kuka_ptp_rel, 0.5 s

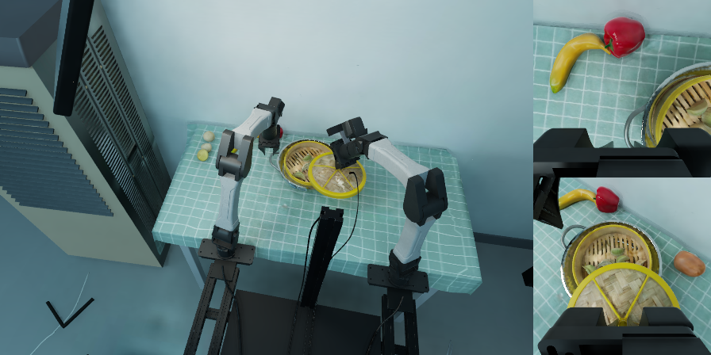R joints 33 99 84 -41 -5 -4, 342 -65 164, 43 37 -82, 62 -78 -3, 11. L joints -13 114 98 -56 -6 -17, 405 212 120, 32 4 -95, 10 -100 -1, 31. Camera -490 57 1155, 59 11 -80, 17 -99 -1

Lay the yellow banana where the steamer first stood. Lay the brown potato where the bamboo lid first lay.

R: PTP_REL {A1 3.74, A2 19.96, A3 27.81, A4 -7.63, A5 1.06, A6 1.47}
R: GRIP(0.0)
L: PTP_REL {A1 20.20, A2 5.44, A3 3.89, A4 6.06, A5 21.93, A6 36.00}
L: GRIP(58.7)
